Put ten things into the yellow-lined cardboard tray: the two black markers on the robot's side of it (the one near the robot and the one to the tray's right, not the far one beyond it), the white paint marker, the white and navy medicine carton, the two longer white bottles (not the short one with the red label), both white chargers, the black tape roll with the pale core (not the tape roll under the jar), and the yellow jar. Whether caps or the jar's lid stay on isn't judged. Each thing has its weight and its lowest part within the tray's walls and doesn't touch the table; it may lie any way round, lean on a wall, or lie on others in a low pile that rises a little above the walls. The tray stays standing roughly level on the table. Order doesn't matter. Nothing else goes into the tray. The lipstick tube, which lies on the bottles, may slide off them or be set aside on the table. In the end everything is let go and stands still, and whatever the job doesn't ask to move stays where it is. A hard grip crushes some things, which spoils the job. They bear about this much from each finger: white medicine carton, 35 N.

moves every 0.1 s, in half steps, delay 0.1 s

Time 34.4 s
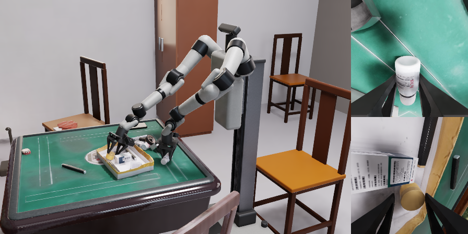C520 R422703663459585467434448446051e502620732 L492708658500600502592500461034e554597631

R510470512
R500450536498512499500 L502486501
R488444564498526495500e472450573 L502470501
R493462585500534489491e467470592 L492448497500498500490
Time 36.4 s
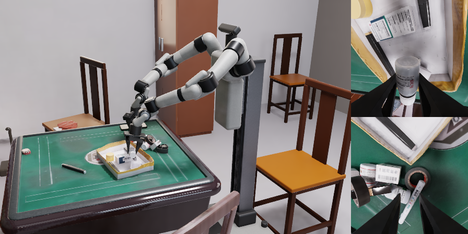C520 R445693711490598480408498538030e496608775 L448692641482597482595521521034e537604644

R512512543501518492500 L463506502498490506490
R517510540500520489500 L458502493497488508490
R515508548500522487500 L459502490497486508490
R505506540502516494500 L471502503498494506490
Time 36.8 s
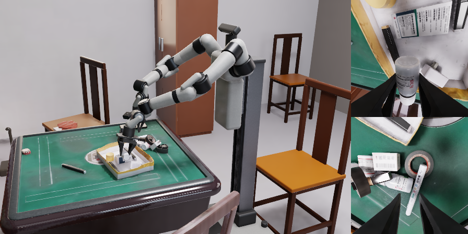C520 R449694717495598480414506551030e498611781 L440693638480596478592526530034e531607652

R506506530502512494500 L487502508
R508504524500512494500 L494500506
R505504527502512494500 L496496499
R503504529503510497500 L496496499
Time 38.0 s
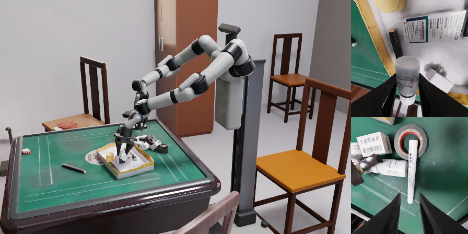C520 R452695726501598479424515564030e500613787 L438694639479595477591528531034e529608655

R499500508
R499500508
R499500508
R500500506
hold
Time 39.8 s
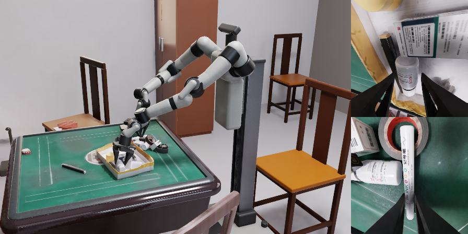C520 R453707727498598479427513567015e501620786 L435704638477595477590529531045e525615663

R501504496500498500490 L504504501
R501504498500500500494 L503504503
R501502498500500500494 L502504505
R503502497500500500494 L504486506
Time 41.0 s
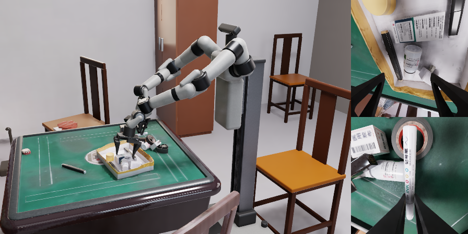C520 R453701725499598479424513563013e500616785 L443693639481597482592524531081e532604652

R484474460507462505490 L549474439503498497505
R485474448505460504490 L550480450504500495500
R481476453504462506490 L550480450505500493500
R476474453504464508490 L551478446504500495500
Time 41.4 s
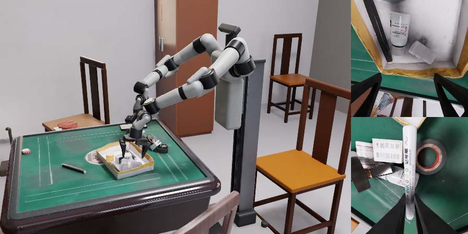C520 R452698717503599484409509541013e497610778 L453691628485598485593519533088e539599642

R480474450504464506490 L552478444504500495500
R482478451504462506490 L553480447506500496500
R482478449504462506490 L552480449506498496500
R483482452504462506490 L554480449505500493500
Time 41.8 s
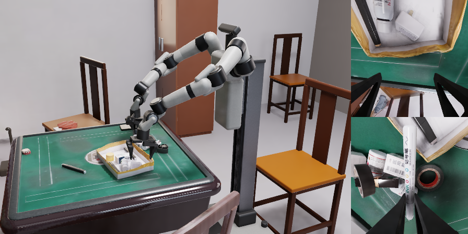C520 R449696709504599488401506516013e495604768 L464688619489599490593514533088e547594635

R483482452504462506490 L554480451505500493500
R485484454504464506490 L551480452504500495500
R483486453504464506490 L554482451504500495500
R485488452505462504490 L554482451506500494500
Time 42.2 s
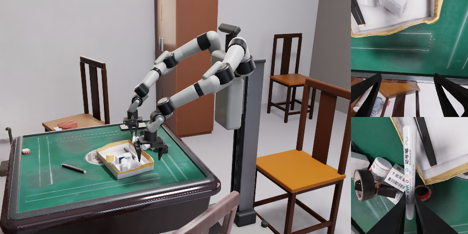C520 R446694701503600493401502489013e495602759 L474685610494600494594508533088e554591631

R488490457505466504490 L550482454506500496500
R488490462503472503490 L539482461503498497500
R490492469503478503490 L531484467501498496500
R493492485501488503490 L515486482
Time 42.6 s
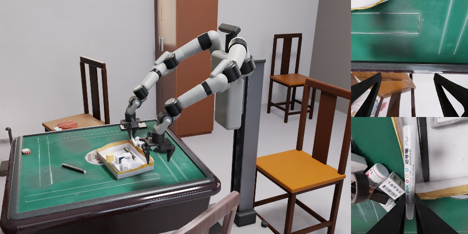C520 R444694693502600497406501467013e495601752 L484684602498600497594503533088e560588628

R495492485501490503490 L512488485
R492492487501488503490 L514488484502500501500
R493492485501488503490 L516488480
R495492485501490503490 L515490482501498498500
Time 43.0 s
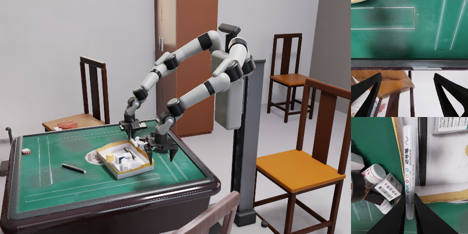C520 R443694691501600498409500459013e496601749 L487683600499600498595501533088e562587627

R493492489502492501490 L510492489
R494492492500494500490 L508492488
R495492490499496502490 L507492486502500501500
R494492492501494503490 L508492488
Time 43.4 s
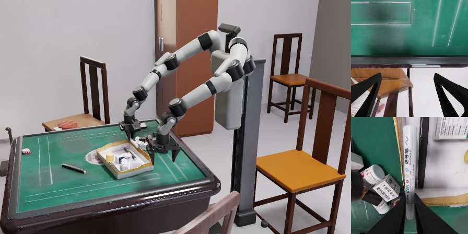C520 R443694689501600499411501454013e496601747 L489682598500600499595500532088e563587627

R495492490499494502490 L507490486
R496492492 L506492489
R495494496 L501494496
R494494498 L501496498
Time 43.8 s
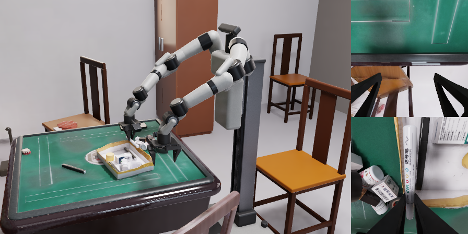C520 R443694688501600500413500451013e496601746 L490682597500600500595500532088e564587626

R494492498 L501496498
R495492496 L501496496
R494492498 L501496496
R497494497
R498496499
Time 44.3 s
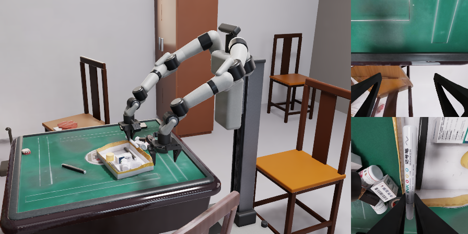C520 R442694688500600499413500451013e496601746 L490681596500600500594500533088e564587626

hold
hold
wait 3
R495502485
R492504469
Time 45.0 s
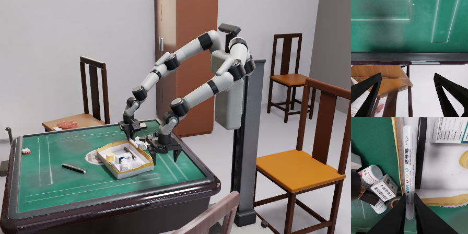C520 R442694688500600499413500451013e497602745 L491681596500600500594500533088e564586626

R495518456
R504532448
R510544465
R515546482
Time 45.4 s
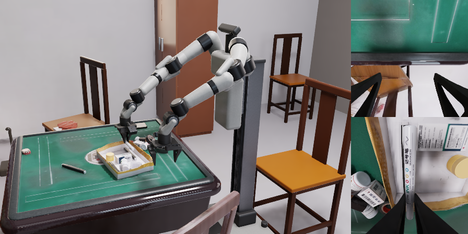C520 R438696681499600499412498452013e499604735 L491681596500600500594500533088e564586626

R513540494
R506534500
R505518498501498498514
R508510494501498498514
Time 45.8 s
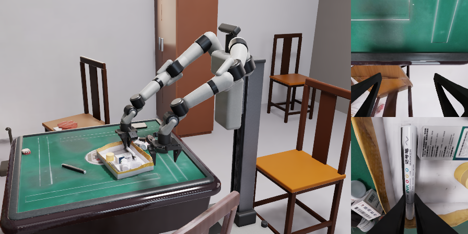C520 R439702681500600499412499452014e501608730 L491681596500600500594500533088e564586626

R508504494500498500511
R505504498
hold
hold
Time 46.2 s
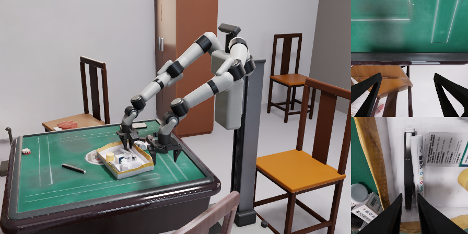C520 R440703680501600500413501451025e502608729 L491681596500600500594500533088e564586626

hold
R500486500
R501470498
R497446503
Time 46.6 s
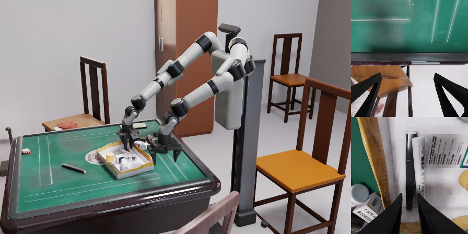C520 R441702680501600500413501450025e501607730 L491681596500600500594500533088e564586626

R498434512500500506500
R514446526501498515500
R528462540501496522500
R538474548501494522540
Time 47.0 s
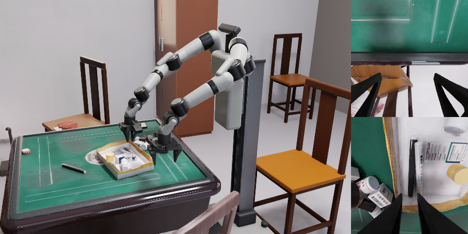C520 R444691680494600499415495448025e499599739 L491681596500600500594500533088e564586626

R537478550501494520540
R539476546501494522537
R542474543499494521518e497472561
R546482542501494522508e499480557
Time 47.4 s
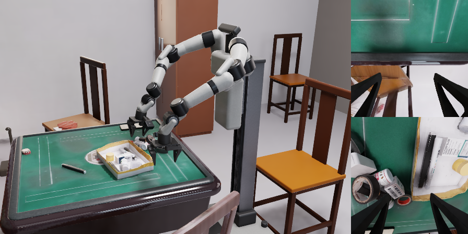C520 R454687687480598498419482444071e497591752 L491681596500600500594500533088e564586626

R544488548501494522500
R544492543501494520500
R537490534500494517500
R528490527502496513500
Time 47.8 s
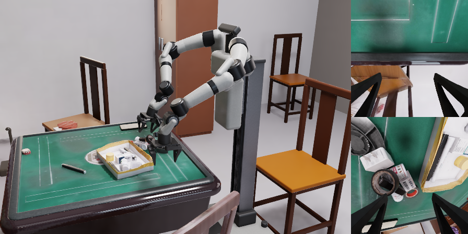C520 R463685694466594496426471440075e497588761 L491681596500600500594500533088e564586626

R518496521502498507500
R513496517500500506500
R515496518500500506500
R519498519502498505500
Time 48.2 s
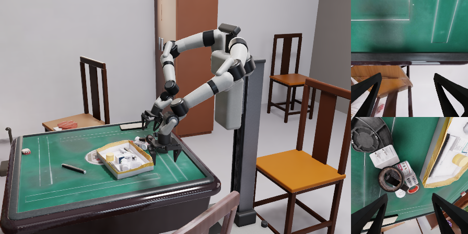C520 R466683696460592495429466438075e497587763 L491681596500600500594500533088e564586626

R515498518502498505500
R512496515
R512498515501500504500
R510498514
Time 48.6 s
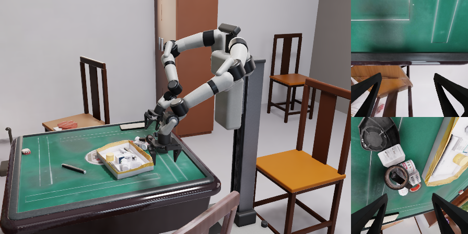C520 R469683698457590495431464437075e497587764 L491681596500600500594500533088e564586626

R512502515501498503500
R510500514
R509500512
R502498507
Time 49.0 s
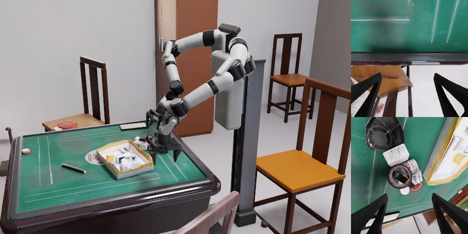C520 R471683699456590494432463436075e497587765 L491681596500600500594500533088e564586626

R500500506
R502500507
R502500507
R502500507
R501500504
R501500504
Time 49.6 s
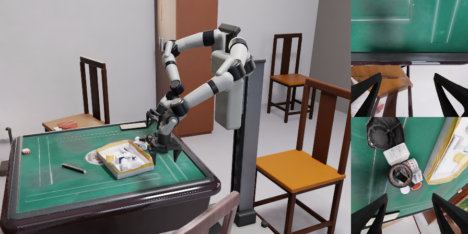C520 R471683700456590494432463436075e498587766 L491681596500600500594500533088e564586626

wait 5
R502514505499496502500
R505528510499494502500
R504546508
R502558501
